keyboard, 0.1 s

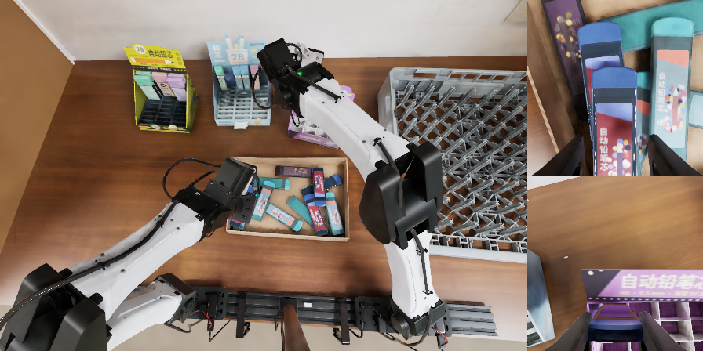R 58 594 461, 21 76 61, 94 2 -35, 30. L -107 690 209, 12 93 35, 94 0 -33, 37. Camera 750, -7 93 37, 100 7 0

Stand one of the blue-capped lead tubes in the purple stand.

R> x10 L> x1
